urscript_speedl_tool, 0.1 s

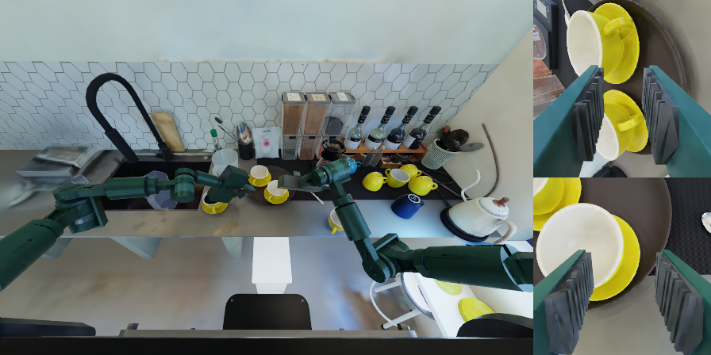R 106 625 495, -14 83 55, 99 17 -1, 36. L -75 627 475, 62 71 32, -63 70 -33, 23. Base. Camera 759, 0 75 66, 100 0 0

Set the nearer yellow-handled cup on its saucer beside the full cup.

speedl(in_tool([-0.027, 0.012, 0.021, -0.03, -0.06, 0.00]), a=5) # right
rq_move(141) # right
speedl(in_tool([0.013, -0.001, 0.013, 0.02, 0.02, 0.02]), a=5) # left
rq_move(183) # left
set_base([0.000, 0.000, 0.00])
